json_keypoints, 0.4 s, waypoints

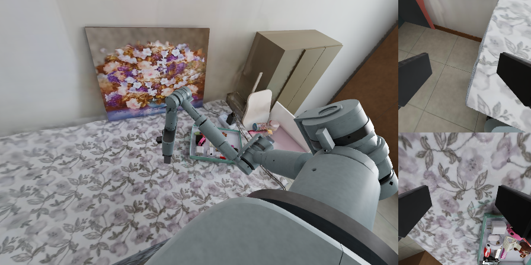R 482 -401 127, 0 1 -100, 65 -76 0, 88. L 526 400 109, 69 0 -73, 0 -100 0, 88. Base. Head -48 52. Camera 106 -43 862, 37 -56 -74, -72 -67 15
{"right": {"points": [482.1, -401.9, 247.0, 447.1, -360.5, 127.2, 517.6, -442.0, 126.8]}, "left": {"points": [443.2, 399.4, 195.9, 525.4, 345.7, 108.3, 525.6, 453.7, 108.8]}, "base": [0.0, 0.0, 0.000], "head": [-0.838, 0.906]}

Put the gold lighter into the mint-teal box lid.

{"done": true}
